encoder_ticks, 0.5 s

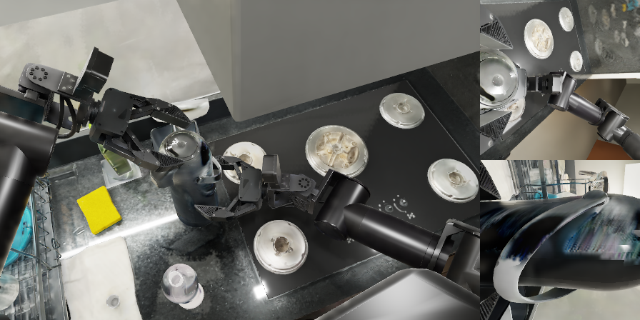R joints -20 -28 46 -79 -28 -13 28, 487 35 133, 47 88 -12, 88 -47 0, 102. L joints -69 31 -58 -68 29 7 -91, 486 29 316, -36 -76 -54, -90 44 -2, 78. Camera 143 56 861, 44 -17 -88, -37 -93 0
1819,1731,2566,1154,1724,1895,2368,102,1262,2397,1393,1269,2381,2132,1014,78

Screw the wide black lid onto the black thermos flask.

1819,1732,2566,1154,1725,1895,2369,103,1262,2400,1392,1258,2380,2133,1015,103
